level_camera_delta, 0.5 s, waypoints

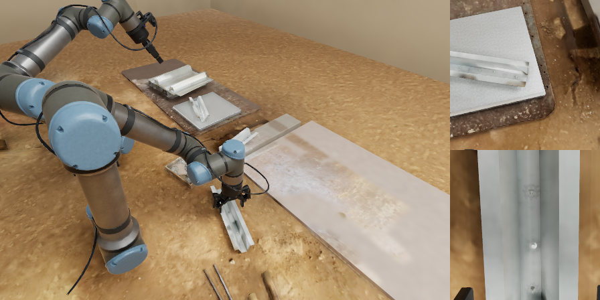R 29 848 643, 0 100 2, 95 0 31, 87. L -301 466 1193, 43 87 23, 46 1 -89, 87. Camera 909, 0 65 76, 100 -1 0

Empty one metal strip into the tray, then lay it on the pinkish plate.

R499531500498500499500
